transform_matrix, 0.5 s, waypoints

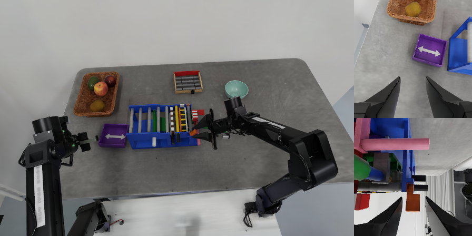R 283 -73 145, 10 88 -47, -99 10 -3, 33. L 233 349 226, 58 8 -81, 16 -99 2, 35. Camera -134 23 865, 57 -4 -82, -8 -100 -1
right matrix: -0.016 -0.995 0.103 0.283 -0.470 0.098 0.877 -0.073 -0.882 -0.035 -0.469 0.145; gripper: 0.033
left matrix: 0.801 0.155 0.579 0.233 0.136 -0.988 0.077 0.349 0.584 0.017 -0.812 0.226; gripper: 0.035

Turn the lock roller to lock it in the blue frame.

right matrix: -0.013 -0.996 0.090 0.279 -0.478 0.085 0.874 -0.097 -0.878 -0.032 -0.477 0.188; gripper: 0.040
left gripper: 0.034
